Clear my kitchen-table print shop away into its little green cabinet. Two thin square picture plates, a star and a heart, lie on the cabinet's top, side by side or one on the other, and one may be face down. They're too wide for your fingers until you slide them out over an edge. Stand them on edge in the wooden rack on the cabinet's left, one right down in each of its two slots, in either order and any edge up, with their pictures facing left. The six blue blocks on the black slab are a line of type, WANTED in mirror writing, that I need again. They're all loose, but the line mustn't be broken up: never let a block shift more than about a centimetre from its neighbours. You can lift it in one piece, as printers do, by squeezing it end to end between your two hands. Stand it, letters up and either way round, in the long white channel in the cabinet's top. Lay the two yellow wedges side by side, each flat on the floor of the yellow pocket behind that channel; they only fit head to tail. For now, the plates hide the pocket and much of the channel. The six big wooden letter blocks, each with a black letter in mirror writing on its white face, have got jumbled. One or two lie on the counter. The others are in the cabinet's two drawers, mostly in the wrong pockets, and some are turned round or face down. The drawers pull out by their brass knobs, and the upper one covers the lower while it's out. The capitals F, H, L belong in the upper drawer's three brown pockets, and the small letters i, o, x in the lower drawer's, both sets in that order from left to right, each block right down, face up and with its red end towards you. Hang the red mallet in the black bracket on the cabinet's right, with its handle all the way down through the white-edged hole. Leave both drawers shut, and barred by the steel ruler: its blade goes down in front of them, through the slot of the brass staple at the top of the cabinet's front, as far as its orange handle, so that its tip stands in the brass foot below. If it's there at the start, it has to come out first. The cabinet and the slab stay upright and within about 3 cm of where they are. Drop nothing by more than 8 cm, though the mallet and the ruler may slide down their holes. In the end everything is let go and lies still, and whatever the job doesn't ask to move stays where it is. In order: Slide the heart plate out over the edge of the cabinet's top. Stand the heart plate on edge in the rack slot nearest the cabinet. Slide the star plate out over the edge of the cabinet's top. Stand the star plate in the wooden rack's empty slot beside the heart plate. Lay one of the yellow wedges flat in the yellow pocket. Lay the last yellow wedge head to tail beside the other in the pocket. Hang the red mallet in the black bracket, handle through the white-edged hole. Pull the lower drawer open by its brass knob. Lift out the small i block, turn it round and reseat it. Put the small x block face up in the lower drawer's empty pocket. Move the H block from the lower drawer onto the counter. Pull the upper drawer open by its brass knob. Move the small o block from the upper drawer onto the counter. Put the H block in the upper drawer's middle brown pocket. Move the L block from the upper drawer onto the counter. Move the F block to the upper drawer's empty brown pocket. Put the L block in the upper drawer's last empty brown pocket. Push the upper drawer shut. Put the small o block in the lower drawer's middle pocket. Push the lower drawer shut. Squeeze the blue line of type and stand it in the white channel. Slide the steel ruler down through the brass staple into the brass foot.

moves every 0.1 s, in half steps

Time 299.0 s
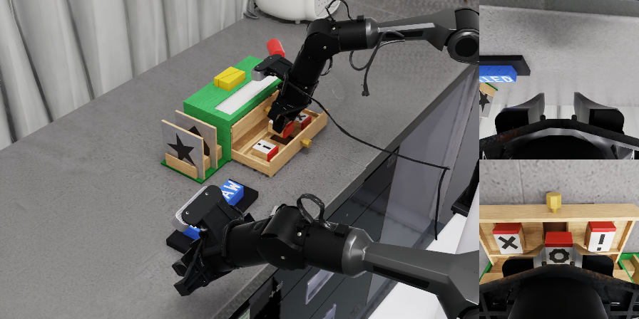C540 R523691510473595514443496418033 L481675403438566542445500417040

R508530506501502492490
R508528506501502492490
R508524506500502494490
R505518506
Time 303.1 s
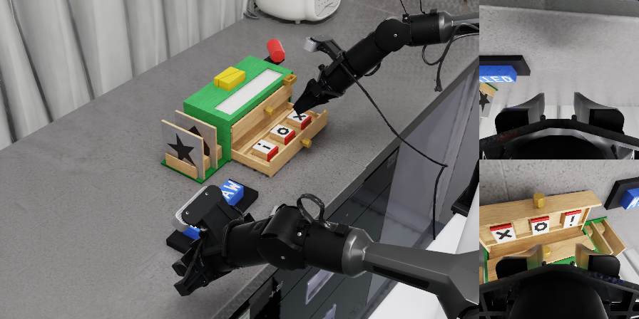C540 R531675503430571505457463418041 L481675403438566542445500417040

R520450480509508555500
R529458476511510553500
R532490473513510541500
R532520476514512532500
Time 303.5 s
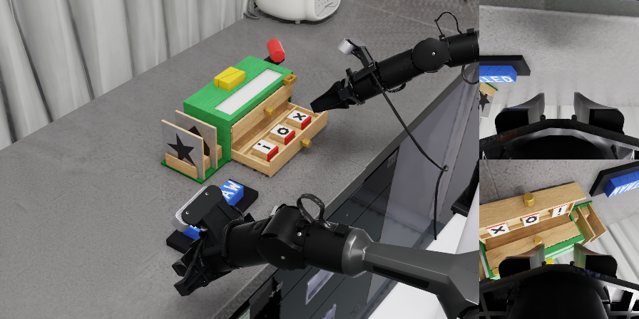C540 R538672498415552510464458417039 L481675403438566542445500417040

R521546488520516517500
R510560497523518509500
R502562512530522498500
R497562521534524490500
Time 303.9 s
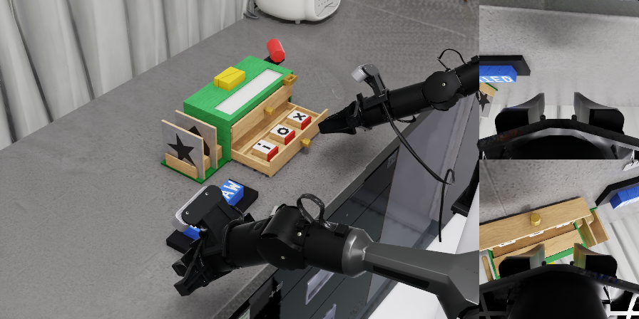C540 R541681494414546521461465415039 L481675403438566542445500417040

R494548521529518488500
R493542519528516487500
R490538516528516487500
R490536513527514485500
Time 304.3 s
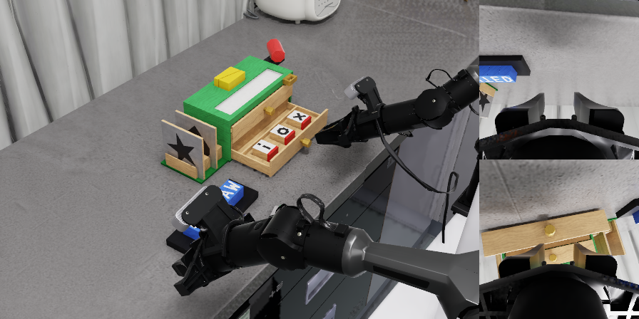C540 R541688497420549533452479415039 L481675403438566542445500417040

R490524513522512489500
R489516512520508493500
R486512512520508493500
R485514510522508492500
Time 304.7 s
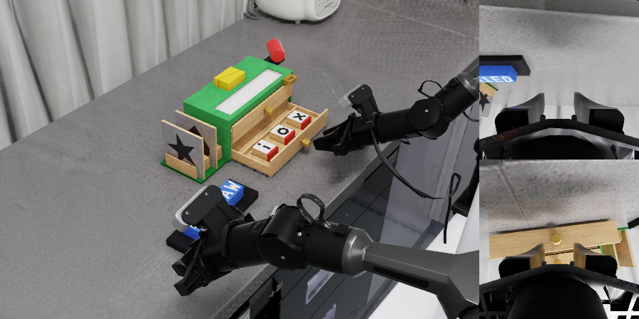C540 R541691498424550541447487416039 L481675403438566542445500417040

R485512507522508492500
R486514509522508492500
R488508507518506493500
R490502506515504496500
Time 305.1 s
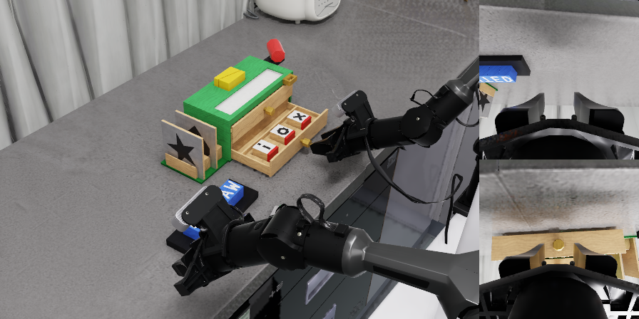C540 R540693499428551547443494418039 L481675403438566542445500417040

R491496505513500497500
R491496505513500500500
R491496505511500501500
R491496502510500499500
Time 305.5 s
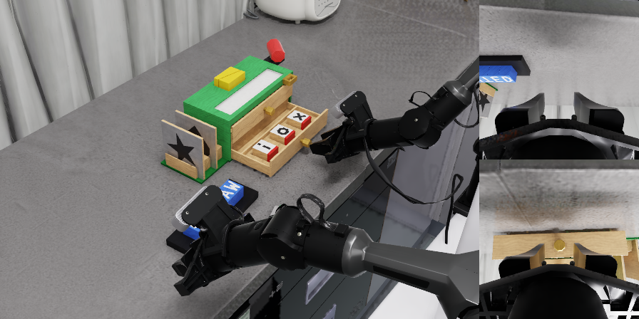C540 R540694499429551549442497419039 L481675403438566542445500417040

R491496502508498501500
R493496501506498500500
hold
hold
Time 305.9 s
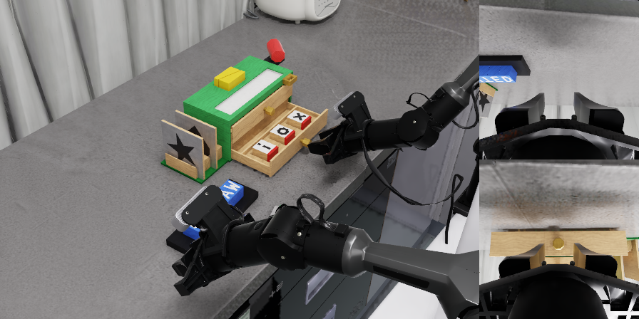C540 R539693499428549549443499418039 L481675403438566542445500417040

hold
hold
R489506509
R478514521501502502500
R469520529
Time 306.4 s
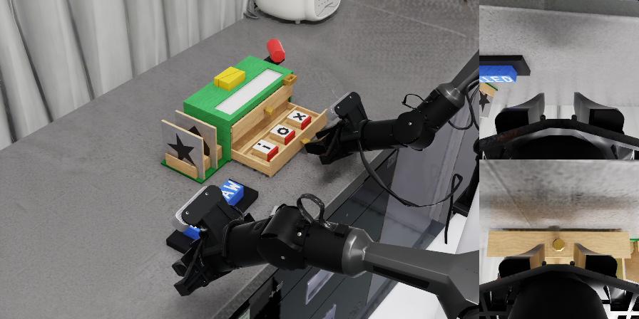C540 R537694501429548550443501418039 L481675403438566542445500417040

R466522528
R479514518
R489506509
R500500506
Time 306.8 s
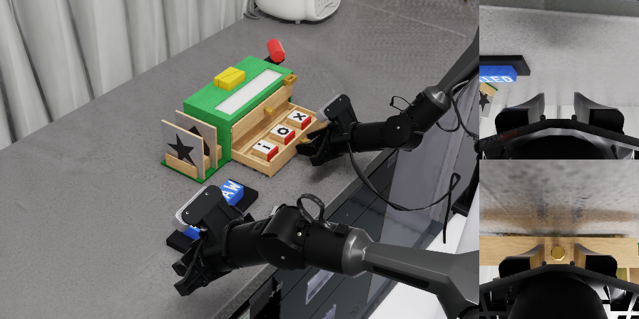C540 R533697503428548550443501418039 L481675403438566542445500417040

R504496505
R505496506497504503462
R504496505497504503462
R505496506497504503478
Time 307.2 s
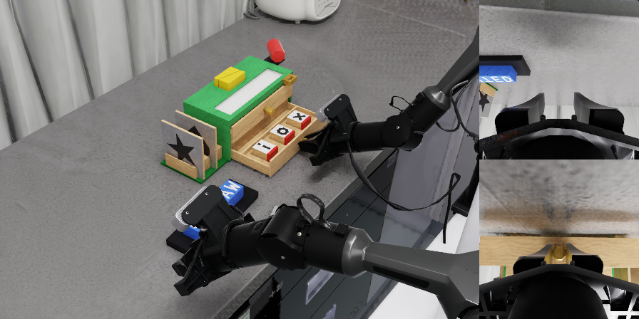C540 R534697504428548550443501418017 L481675403438566542445500417040

R504496502497502503484
R504496502497502503484
R503496503497502503484
R480494520
R457492536
R439490549
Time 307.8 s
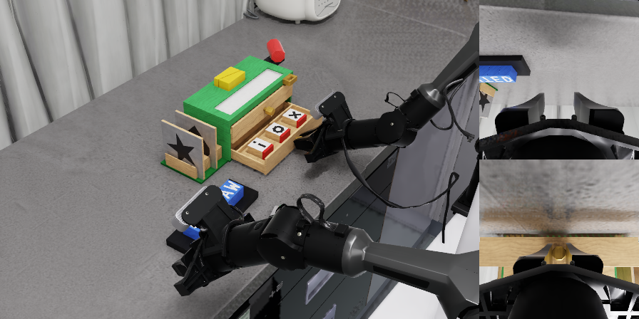C540 R530697506428549550443500418017 L481675403438566542445500417040

R436488551
R451490538
R459490532
R463492528
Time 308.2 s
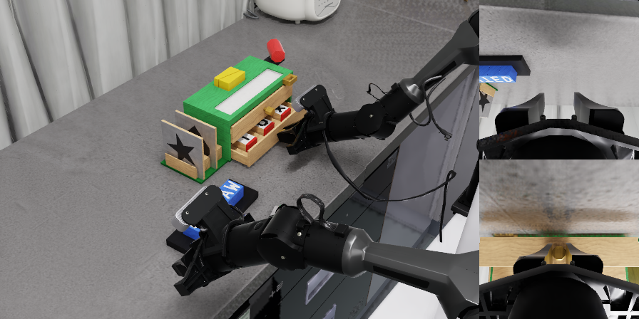C540 R522697512429549550443500418017 L481675403438566542445500417040

R465492527
R470494523
R474494519
R477496516
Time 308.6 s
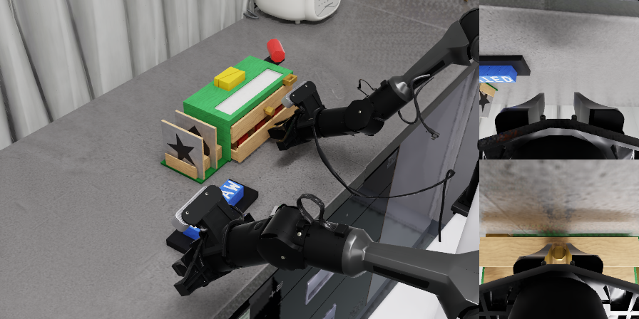C540 R517697515428549550443500418017 L481675403438566542445500417040

R480496514
R482496513
R482498513
R483498511
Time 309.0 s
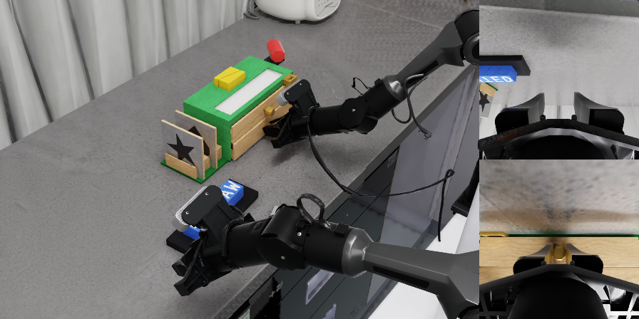C540 R515697517428549550443500418017 L481675403438566542445500417040

R491498508
R495498504
R497498503
R497498503
R497498503
R497498503
R497498503
R497498503
R497498503
R497498503
R497498503
R497498503
R497498503
R497498503499500498520
R497498503499500498520
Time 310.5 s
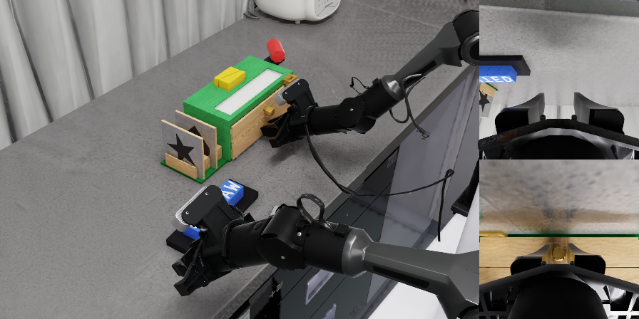C540 R514697517428549550443500418027 L481675403438566542445500417040

R497498503500500500515
R497494503
R500494503
R500494503
R500496503
R514492491 L496508524499506490500
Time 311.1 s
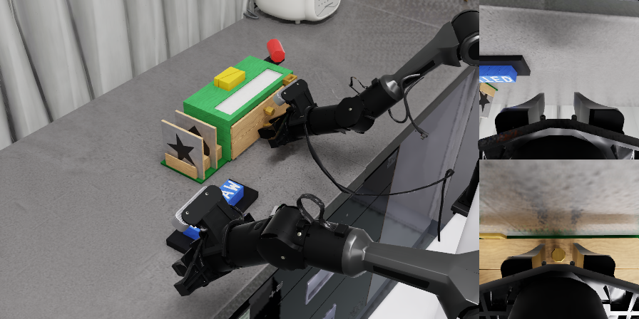C540 R514697517429549550443499418035 L480675403438567542445501417040

R526488481500500500500 L496518548500514479500
R537486472 L495518569507522474500
R541486465500498497500 L499516579509526474500
R536486459488490502500 L502514580512526474482
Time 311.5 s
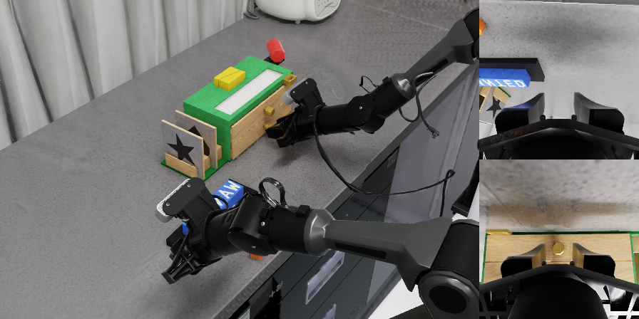C540 R519694514428549549443499418035 L479679413453574549437511423035

R529486457478484508500 L503516578514526473482
R509492445468478509500 L501524575514524473476
R493496438464474507500 L499530574515522474483
R479500431462474501500 L496536566516518476486
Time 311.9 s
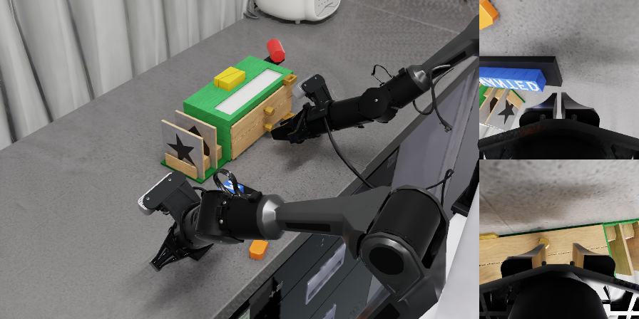C540 R519692506421552533453482414035 L476686425470577557432524431003

R472498427461474497500 L496540564518516475494
R465492425464476494486 L503520544514512483500
R463490424465476490486 L512496527512508490500
R464494426473478483478 L518480516510506494500
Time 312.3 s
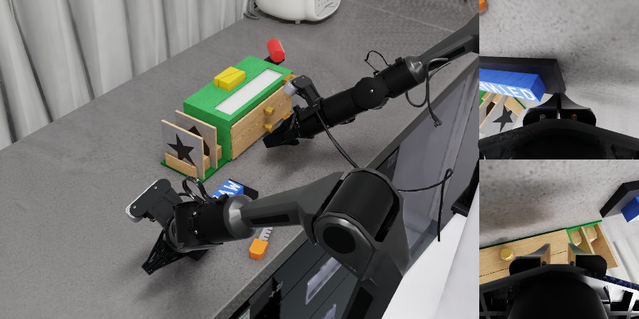C540 R513690494419558511464466413018 L473692430477577560431531434000

R465502425476480478484 L519476513509506495500
R467506423485486473488 L522478513509506495500
R468506425491490471500 L523478512509506495500
R480508449496496480500 L522482510507506496500
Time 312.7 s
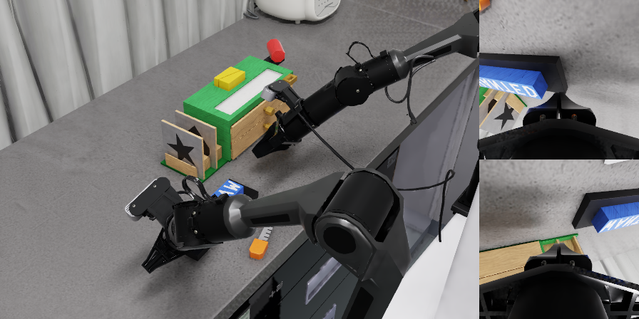C540 R507690483427569500468466412000 L474691430478576562432533435000

R484506453499500483500 L516484507506504498500
R481504456500502484500 L511490504
R481502456501502486500 L507496502
R489502465502500490500 L504500502
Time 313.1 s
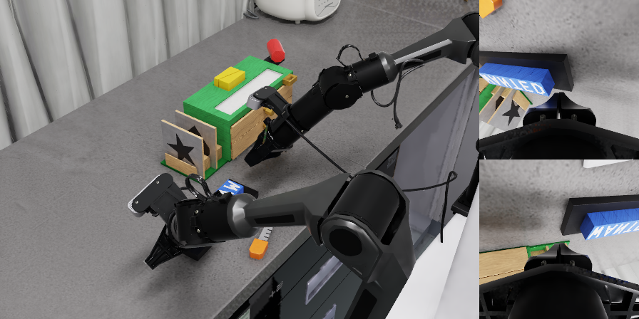C540 R503690477433574501465470411000 L475689431479574563431535436000

R493504470502502493500
R492502472502504493500
R492500472503504495500
R494500474503504495500
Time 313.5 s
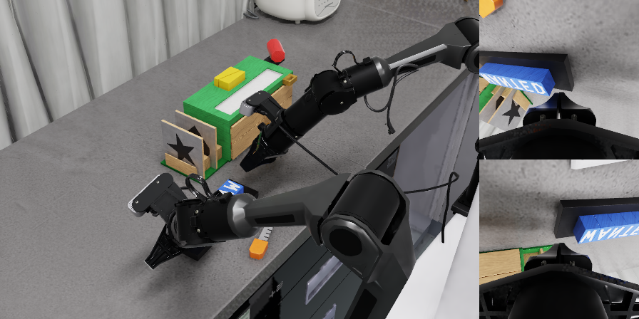C540 R501691474435576505463474411000 L475689431479574564431535436000

R495500475503504495500
R496500477503504495500
R496500477503502495500
R500498482
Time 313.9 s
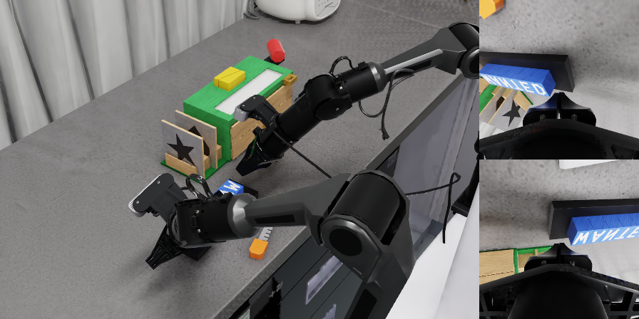C540 R500691472437577507461477411000 L475689431479574563431535437000

R504498489
R506498492
R506498492
R506498492
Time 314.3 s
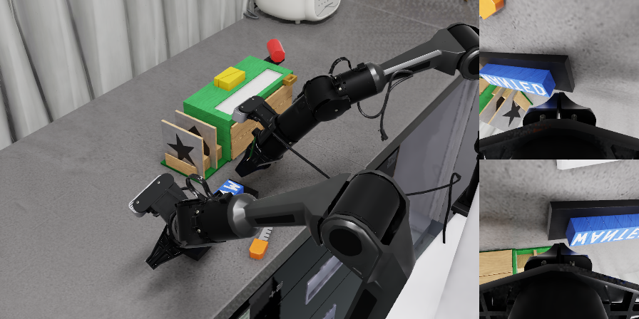C540 R500691471438578508461477411000 L475689431479574563431535437000

R506496492
R505496493
R503496497
R502496499
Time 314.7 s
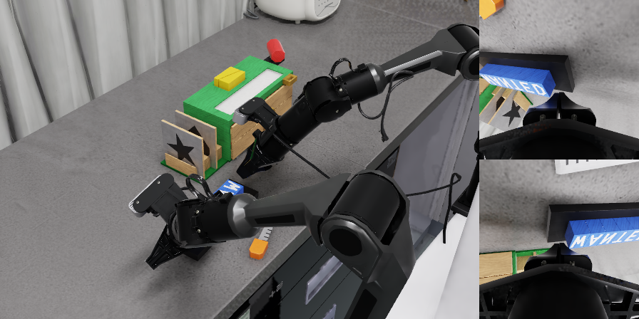C540 R500691471438578508461478411000 L475689431479574563431535437000

R502496499
R502496499
R500496500
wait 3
R497508497 L503510503
R496516495 L505516506
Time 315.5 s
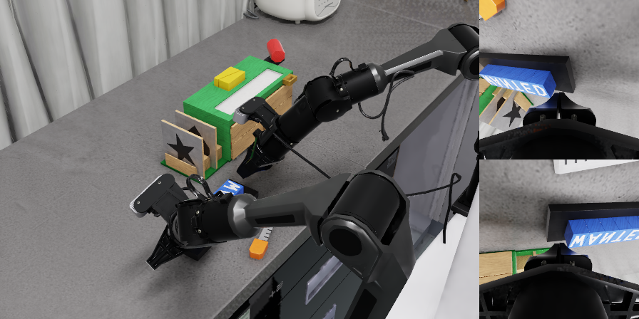C540 R500691470438578508461478411000 L476690431480574564431535437000

R495520494 L504520507
R494526492 L501522507
R495532491 L500522506
R495536491 L500524506
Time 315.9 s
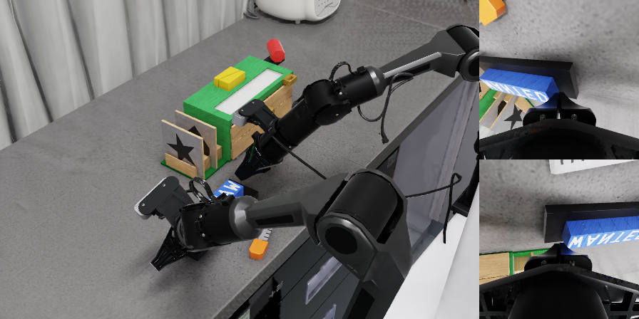C540 R499692470437577508461477411000 L477692433480574564431535437000

R496536493 L500522506
R498532494 L498520504
R499524496 L498514501
R500520497 L498510501
